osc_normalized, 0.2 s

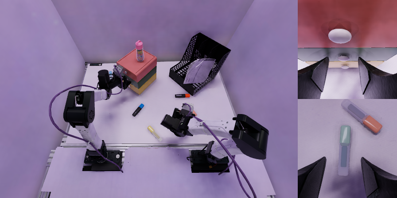R 218 -166 63, 79 -31 -53, -37 -93 -1, 65. L 483 189 122, 73 -63 -27, -65 -76 0, 55. Camera -127 20 854, 52 2 -85, 0 -100 -2

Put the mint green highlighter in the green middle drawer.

[0.037, 0.024, -0.056, 0.042, -0.025, -0.009, -0.56, 0.002, 0.001, 0.000, 0.000, 0.000, 0.000, 0.65]
